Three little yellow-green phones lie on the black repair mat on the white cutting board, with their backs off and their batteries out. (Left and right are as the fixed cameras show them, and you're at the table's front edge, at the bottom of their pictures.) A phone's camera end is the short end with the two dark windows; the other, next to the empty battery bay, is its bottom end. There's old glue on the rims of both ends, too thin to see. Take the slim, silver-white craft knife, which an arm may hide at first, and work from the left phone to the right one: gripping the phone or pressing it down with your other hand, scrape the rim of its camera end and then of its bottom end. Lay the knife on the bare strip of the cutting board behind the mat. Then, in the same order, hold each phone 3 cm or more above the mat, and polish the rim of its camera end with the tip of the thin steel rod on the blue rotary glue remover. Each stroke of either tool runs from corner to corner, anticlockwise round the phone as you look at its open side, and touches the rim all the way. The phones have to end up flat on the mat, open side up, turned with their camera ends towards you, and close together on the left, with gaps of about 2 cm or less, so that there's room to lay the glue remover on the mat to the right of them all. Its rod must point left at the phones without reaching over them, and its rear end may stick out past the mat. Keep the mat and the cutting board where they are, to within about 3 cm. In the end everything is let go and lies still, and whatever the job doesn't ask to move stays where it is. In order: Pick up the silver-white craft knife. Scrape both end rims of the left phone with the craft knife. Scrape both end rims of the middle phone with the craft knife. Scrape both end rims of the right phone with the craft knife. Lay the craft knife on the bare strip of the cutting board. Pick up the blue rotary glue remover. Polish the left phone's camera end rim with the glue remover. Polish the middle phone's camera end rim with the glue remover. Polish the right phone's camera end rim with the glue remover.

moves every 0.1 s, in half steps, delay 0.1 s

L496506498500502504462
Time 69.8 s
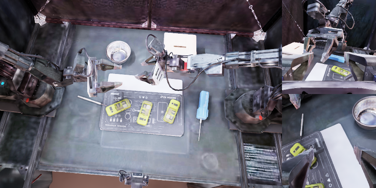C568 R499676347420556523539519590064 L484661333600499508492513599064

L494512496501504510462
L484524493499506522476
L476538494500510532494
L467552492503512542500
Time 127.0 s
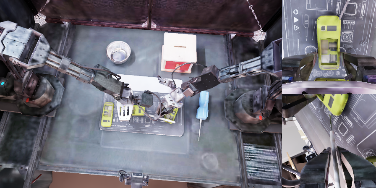C568 R517703304430559460553581527007 L488711315513599498500502600046

L494508498
L494508498
L496504498
L498502498
hold
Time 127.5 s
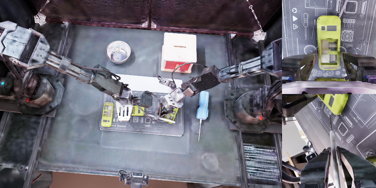C568 R517703304430559461553581527007 L487712315513599498501502600046

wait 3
R500502500
hold
R500502500
R502506500
R502506500
R502506500
R502510500500500496494
R502512498
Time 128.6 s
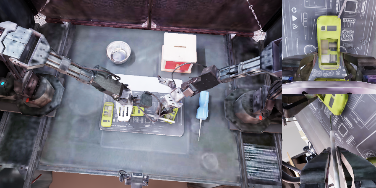C568 R517704304430559461553581526007 L487712315512599498501502600046

R502514500
R500512498
R500510498
R498504500500498498494
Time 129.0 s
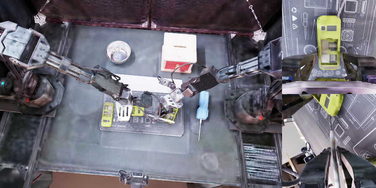C568 R517706304430560461554580526007 L487712315512599498501502600046

R500504498
R502504498
R500504498
hold
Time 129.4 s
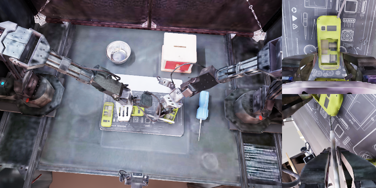C568 R517706304431560461554580526007 L487712315512599498501502600046

R502504498
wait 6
R502504500
R502504500
hold
hold
hold
R500500498
R500500498
R500500494
R497498490500498502494
R499500492
R499498492
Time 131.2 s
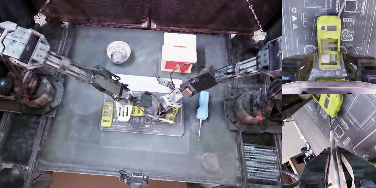C568 R516706304431560460554580526007 L487712315512599498501501600046

R502500494
R504500496500498500494
R504502500500500500494
R502502504
R502500506500502500494
R503500508
R503500510500502500494
R503500514500504500494
R501500518
R501502522500506498494
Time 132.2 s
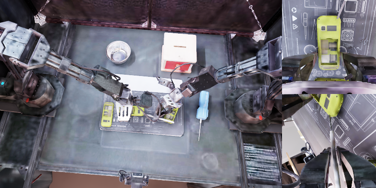C568 R516706305431560460554580526007 L487712315512599499501501600046

R501500522500508500494
R502500524500508500494
R502500524500508500494
R501498520
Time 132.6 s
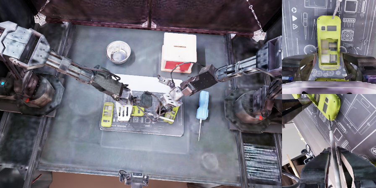C568 R516706307430560462555580525007 L487712315512599499501501600046

R501498520
R501498520500506500494
R501500522500508500494
R499500522500508500494
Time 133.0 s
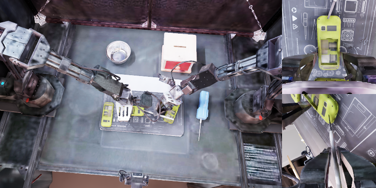C568 R516706308430560463555580524007 L487712315512599499501501600046

R499498520500506500494
R501498520500506500494
R501500522500506500494
R502500524500508500494
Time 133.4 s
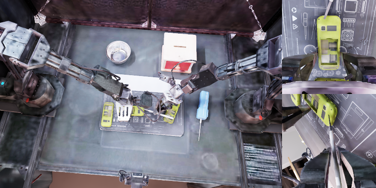C568 R516706310429561464556580523007 L487712315512599499501501600046

R499498522500508500494
R499498522500508500494
R502500524500508500494
R500500526500508500494
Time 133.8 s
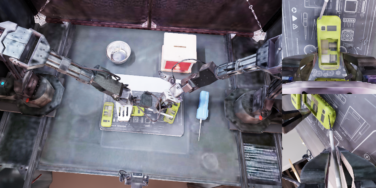C568 R516706312428561465556580522007 L487712315512599499501501600046

R502500524500506500494
R501498518
R505494518
R507490514500506502494
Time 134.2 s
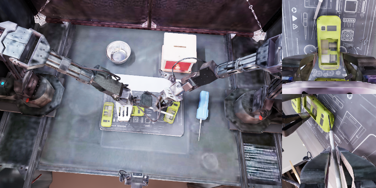C568 R516707315428561467558579521007 L487712315512599499501501600046

R518474505502504506494
R530460500503504508494
R528456500503502510494 L500498500
R524462502503502510494 L500496500
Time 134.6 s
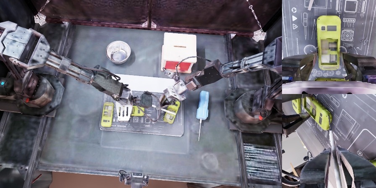C568 R520703315426560469557580520007 L487712315512599499501501600046

R516474501502502506494 L500482498502502500490
R506480502 L500470500502504500490
R502488502 L506468500504530502490
R502490500 L516466499506556502490
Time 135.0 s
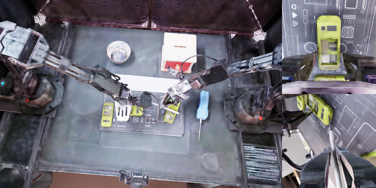C568 R522701315425559470556580521007 L485711315510600499504500600046

R502490500 L522472499508586501490
R500490500 L522482499510606505490
R500492500 L522492499511618507490
R498494500 L520496497511622509490
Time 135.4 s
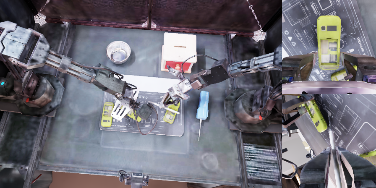C568 R522700315425559470555581521007 L487708315506600500559497581046

R500496500 L522496497507622510490
L522494495505624510490
L520496497503622512490
L520498499501620512490
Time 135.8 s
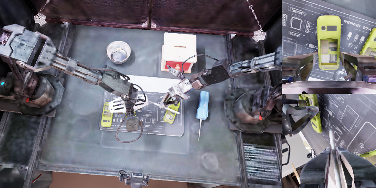C568 R522700315425559470555581521007 L490708315500600502599500513046

L520498499497620512490
L520496501495618512490
L518496501493618511490
L520496505489618511490
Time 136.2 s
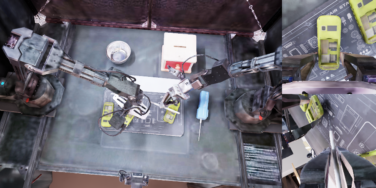C568 R522700315425559470555581521007 L492708314494600502577506437046

L518494507489612511490
L519496509489604511490
R496500494500498500494 L515496507491576509490
R493504490500496500494 L511498507492552507490
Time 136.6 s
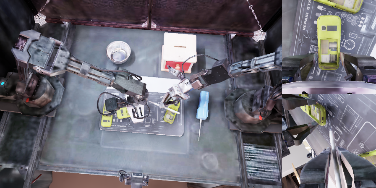C568 R522700315425559470555581521007 L495708314488599502516503401046

R482508469498488500494 L507504508494526502490
R473514450498482498494 L504508506498510500490
R468516440498480498494 L505516508
R468514440498480498494 L502524506
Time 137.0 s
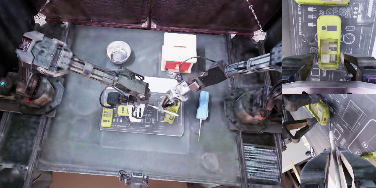C568 R520702309427559465554581524007 L496709314488599501499501400046

R475508460498486498494 L500522506
R482504475498492498494 L497520510
R489502489 L495514508
R491500491 L497508508
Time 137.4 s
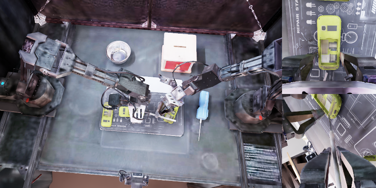C568 R518703305430559460553580526007 L497712314488599501499500400046

R491498491 L497504508
R493500490 L495504508
R495500492 L495502510
R496500496 L495504510
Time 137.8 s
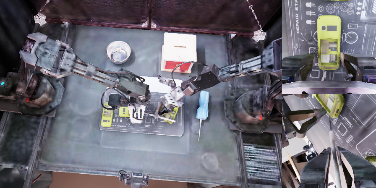C568 R517703304430559460553580526007 L497712314488599501499500400046

L497502508
L496502504
L498502502
hold
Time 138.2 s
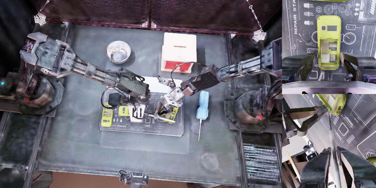C568 R516703304430559459553580526007 L496712315487599501499501400046

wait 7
R500502498
R502506496
R500508496
R500510494500498498494
R500508496
R500506498
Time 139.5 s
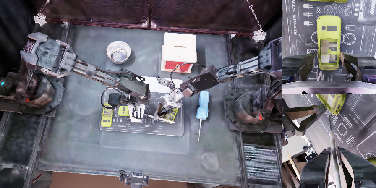C568 R516704303431560459554580526007 L496712315487599501499501400046

R500508500
R500508500500498498494
R500508500
R500508500
